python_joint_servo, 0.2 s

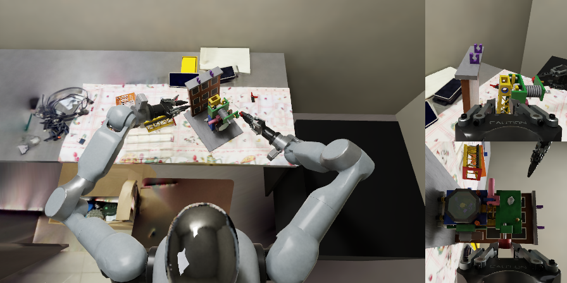R joints 41 50 -132 82 6 14 64, 628 -170 165, 69 72 0, 2 -1 100, 22. L joints 3 -42 20 -85 -55 31 37, 636 78 247, 45 -80 -41, -86 -51 5, 24. Camera -1 -19 1221, 43 -1 -90, -2 -100 0
right.servo_j([0.722, 0.872, -2.303, 1.427, 0.108, 0.243, 1.115])
right.gripper.move(0.022)
left.servo_j([0.051, -0.730, 0.349, -1.488, -0.952, 0.546, 0.639])
left.gripper.move(0.024)

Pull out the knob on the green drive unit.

right.gripper.move(0.033)
